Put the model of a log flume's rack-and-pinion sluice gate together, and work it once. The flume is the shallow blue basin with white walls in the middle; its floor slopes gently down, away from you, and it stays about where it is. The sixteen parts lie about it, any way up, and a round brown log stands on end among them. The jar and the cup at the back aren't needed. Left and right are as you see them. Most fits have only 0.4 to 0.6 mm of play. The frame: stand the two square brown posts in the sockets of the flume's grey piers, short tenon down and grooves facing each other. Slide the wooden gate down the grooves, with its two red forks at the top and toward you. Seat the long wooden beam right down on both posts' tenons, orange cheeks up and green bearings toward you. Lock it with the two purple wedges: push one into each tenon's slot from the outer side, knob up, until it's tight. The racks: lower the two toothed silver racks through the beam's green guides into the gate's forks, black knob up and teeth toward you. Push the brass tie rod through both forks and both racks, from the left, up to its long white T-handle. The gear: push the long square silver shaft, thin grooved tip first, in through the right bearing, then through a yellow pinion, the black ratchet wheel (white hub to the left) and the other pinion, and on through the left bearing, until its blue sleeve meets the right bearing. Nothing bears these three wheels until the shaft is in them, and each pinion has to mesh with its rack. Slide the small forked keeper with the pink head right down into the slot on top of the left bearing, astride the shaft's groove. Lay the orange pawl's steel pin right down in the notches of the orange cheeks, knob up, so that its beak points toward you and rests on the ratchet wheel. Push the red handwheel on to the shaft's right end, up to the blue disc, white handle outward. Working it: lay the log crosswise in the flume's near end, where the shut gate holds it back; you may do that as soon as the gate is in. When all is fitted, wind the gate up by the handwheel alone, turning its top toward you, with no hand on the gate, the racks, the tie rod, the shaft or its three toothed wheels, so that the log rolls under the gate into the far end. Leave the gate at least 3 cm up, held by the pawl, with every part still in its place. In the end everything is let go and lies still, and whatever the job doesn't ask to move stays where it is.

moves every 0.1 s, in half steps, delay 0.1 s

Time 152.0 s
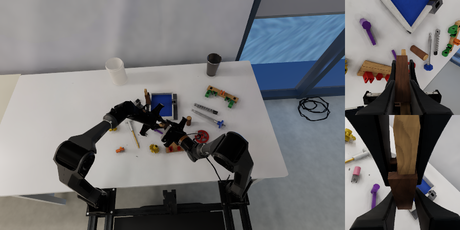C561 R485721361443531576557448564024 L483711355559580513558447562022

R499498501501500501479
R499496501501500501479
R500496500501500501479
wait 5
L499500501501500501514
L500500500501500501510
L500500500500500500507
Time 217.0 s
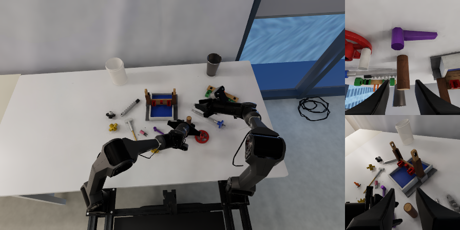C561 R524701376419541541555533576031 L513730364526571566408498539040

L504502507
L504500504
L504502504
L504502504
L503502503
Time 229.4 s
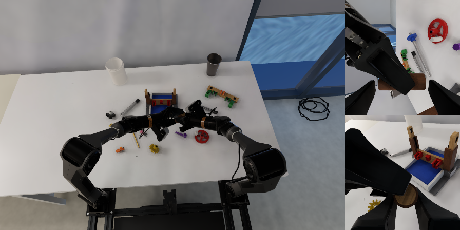C561 R501706361425549543562530573025 L502703360587537534463593495083

L504500502
hold
hold
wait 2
L500500500501500499460
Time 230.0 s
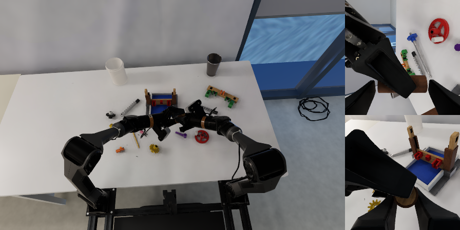C561 R501706361425549543562530573025 L503704360587537534463593495083

L500500500501500499460
L500500500500502500460
L500500500500502500460
L500500500500500500460
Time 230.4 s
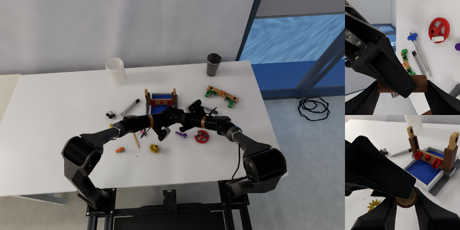C561 R501706361425549543562530573025 L503704360587537534463593495069

L501500499500502500460
hold
hold
hold
hold
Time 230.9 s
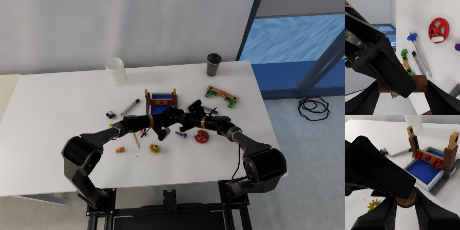C561 R501706361425549543562530573025 L503704360587537534463593495069

R500500500500498500514
R500500500500498500510
R500500500500498500508
hold
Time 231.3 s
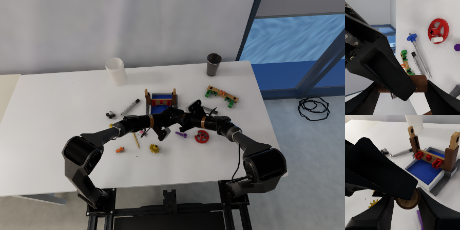C561 R501706361424549543561531573034 L503704360587537533462593495069

R503502503
hold
R514494495
R528486486
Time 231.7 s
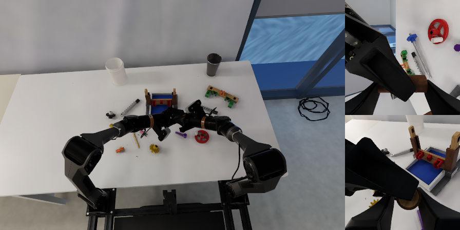C561 R501706360424549542561531573034 L503704360587537533462593495069

R539476481500502500500
R543472476
R546464470502504506500
R546458467504506510500
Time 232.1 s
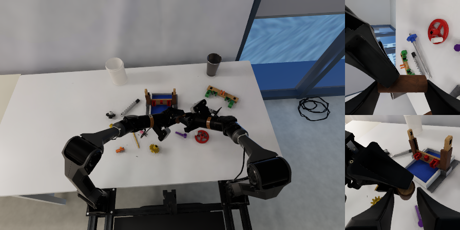C561 R507700358424548544561531573034 L503704360587537533462593495069

R554444452501508526500 L498474507503498503490
R563434439495510539500 L498448513504496504490
R550476485479512546500 L490464549520484522490
R533522535466512546500 L481494584536472538490
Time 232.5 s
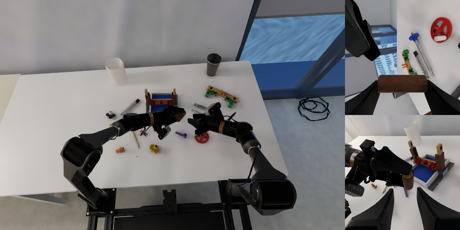C561 R516692352420537548560540570034 L504700362586538534461592497069

R512560586468514539500 L467530601542466553490
R499578610475514533500 L457550605543466561490
R489584614487516522500 L449564596536470567490
R481586605496514514500 L443572586531472571490
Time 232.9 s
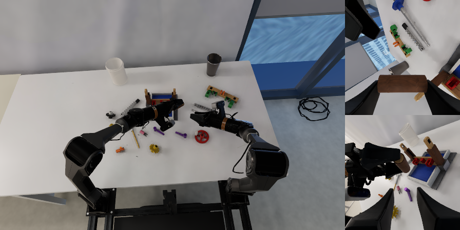C561 R517702363416529547553564555034 L500702377568548556438578509069

R483568574498512507500 L436574570524474575490
R489548550503510503500 L430574557519478579490
R494524527501506501500 L425578540512482583490
R496510514 L422580527502484584490
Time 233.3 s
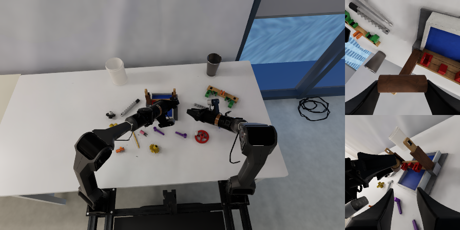C561 R515713375418527550553568550034 L491713388539560570412546510069

R498502507 L427590511497486578490
R500502506 L430596503494490572490
R501502504 L452586497496492547490
R501502504 L470570497498498528490
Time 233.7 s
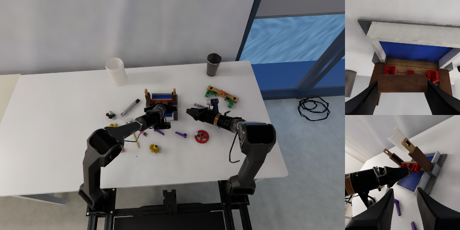C561 R514714375418527551553568550034 L481727390509570571400509504069

L486538499501500513490
L487522498501498507490
L489514497500498506490
L490512495
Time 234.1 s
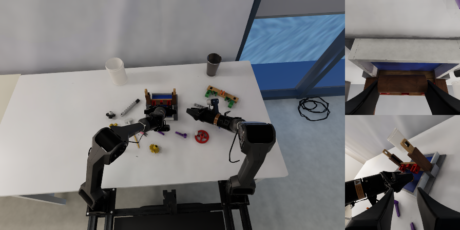C561 R515714376418527551554568550034 L480732390505570571400503504069

L489512494498500507490
L489512494498500507490
L490510495500500506490
L492506497
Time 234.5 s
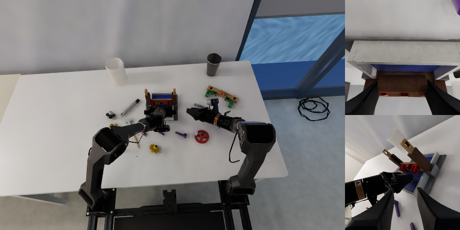C561 R515714376419527552554568550034 L480733389505571571400502504069

L493502498
L496500501
hold
hold
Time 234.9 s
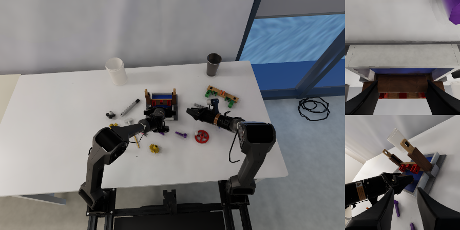C561 R515714376419527552554568550034 L479734389503571571400500504069

hold
L499500501
L499502501503498500490
L500502503506498500490
L500502503506498500490
L500504503506500500490
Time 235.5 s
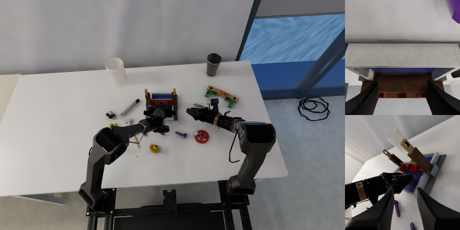C561 R515714376419527552554568550034 L479734390503569572400501503069

L499504501506500500490
L499504501506500500490
L500502500507500502490
L501502501507500502490
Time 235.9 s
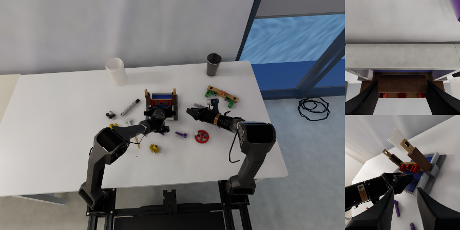C561 R515714376419527552554568550034 L479734390503567575400500503069

L500502503506498500490
L500504503506498500490
L499504501506498500490
L499504501507500502490
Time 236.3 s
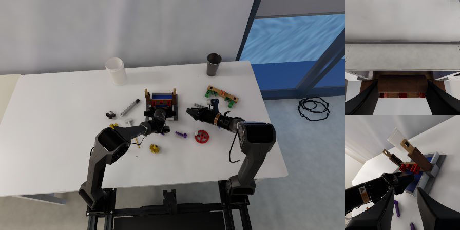C561 R515714376419527552554568550034 L479734391502564577400500502069

L499502501507500502490
L499502501507498502490
L499502501508498500490
L500502503508498500490
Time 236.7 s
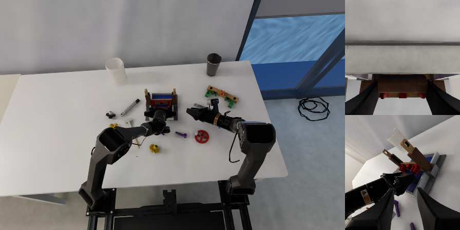C561 R515714376419527552554568550034 L479735391502561579400500502069

L500502503508498500490
L498502504508498500490
L498502504508498500490
L499504501508500500490
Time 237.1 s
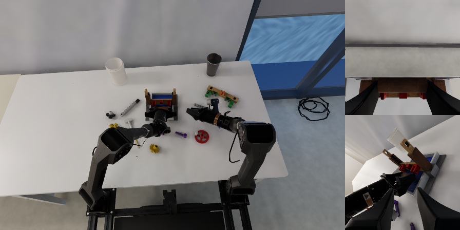C561 R515714376419527552554568550034 L479735392501558582400500501069

L499504501508500500490
L499506501503498503490
L499506501
hold
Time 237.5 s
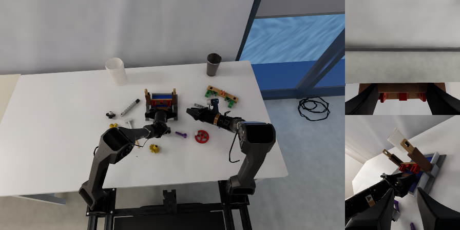C561 R515714376419527552554568550034 L479736392500556583400499500069

hold
L501496501
L501496501
L501496501
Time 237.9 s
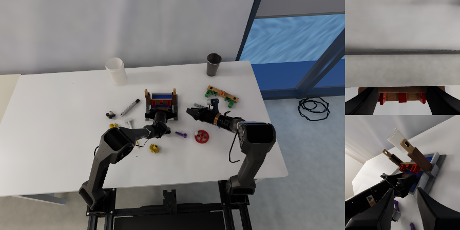C561 R515714376419527552554568550034 L479737392499556583400499500069

L501496501
hold
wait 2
R503494516507506499500 L501498501501500499514
R508488533513512499500 L501498501501500499510
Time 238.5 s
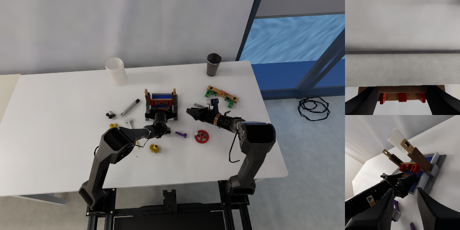C561 R515714376419526552554567550034 L479736392499556583400498500069

R517478555521522497500 L501488486500500500508
R524472572529530496500 L499478469
R532470578530536492500 L499468453
R538472582530540489500 L496462447
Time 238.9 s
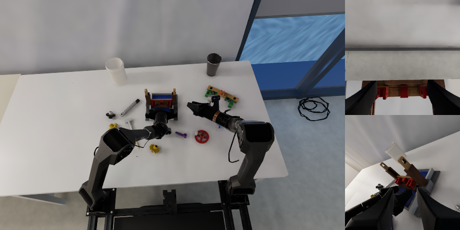C561 R517710385425519563560561552034 L480734389500555583400499500078

R545474578526540487500 L489460451495496491500
R548476575526542487500 L481462455491492481500
R554480570522544486500 L474476467486488469500
R556484566519544486500 L473492479482488462500
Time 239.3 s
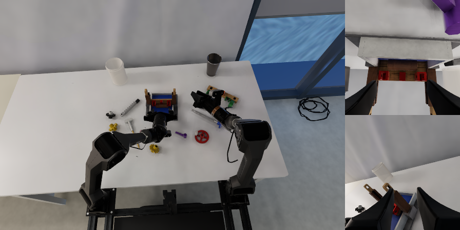C561 R524704399444510582575548546034 L479726382501556583400506497078

R560488562515546484500 L472504487480486456492
R563490556512546484500 L472508490479484455492
R565494549508546482500 L474508489479484455492
R567498545505546482500 L475508487477484453495
